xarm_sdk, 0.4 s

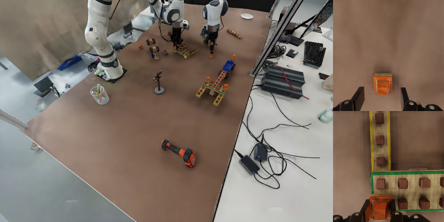R 297 -11 58, 0 -1 -100, 97 -24 0, 31. L 607 80 57, 20 4 -98, -21 98 0, 54. Camera 821 -1087 765, -29 48 -83, 87 49 -2
right.set_servo_cartesian([296.6, -11.2, 58.2, 180.0, 0.3, 76.2])
right.set_gripper_position(299)
left.set_servo_cartesian([606.9, 79.9, 57.2, 180.0, 11.6, -167.7])
left.set_gripper_position(520)

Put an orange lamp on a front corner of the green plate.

right.set_servo_cartesian([297.9, -7.7, 50.9, 179.6, 0.2, 76.2])
right.set_gripper_position(435)
left.set_servo_cartesian([616.8, 80.5, 28.9, 179.9, 12.1, -167.9])
left.set_gripper_position(517)
